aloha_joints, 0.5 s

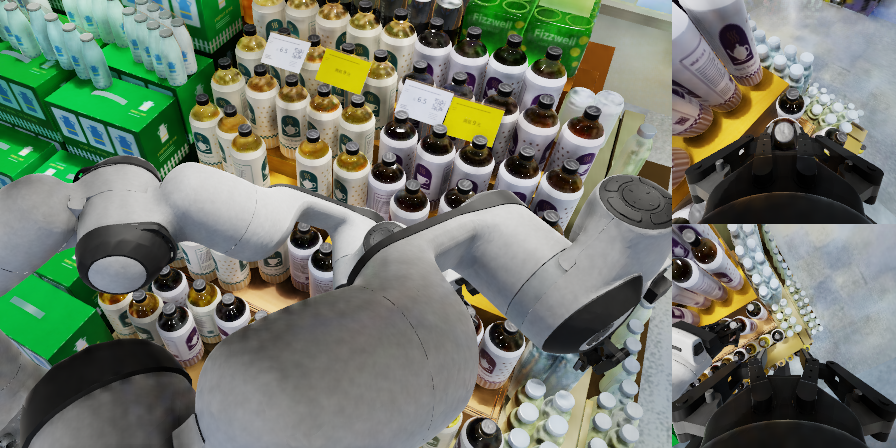R joints -24 -28 -5 -144 -4 125 -43, 375 -525 326, 15 -9 -99, -50 -86 0, 52. L joints -46 57 -7 -76 17 167 -56, 523 -382 83, 35 -45 -82, -79 -61 0, 29. Camera -91 -405 996, 58 30 -76, 46 -89 1
[-0.806, 0.992, -0.129, -1.329, 0.290, 2.917, -0.977, 0.34, -0.427, -0.493, -0.095, -2.509, -0.061, 2.190, -0.743, 0.61]

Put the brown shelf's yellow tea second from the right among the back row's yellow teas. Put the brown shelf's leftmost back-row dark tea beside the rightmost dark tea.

[-0.811, 1.094, -0.120, -1.218, 0.277, 2.905, -0.962, 0.00, -0.427, -0.494, -0.092, -2.512, -0.061, 2.186, -0.742, 0.61]
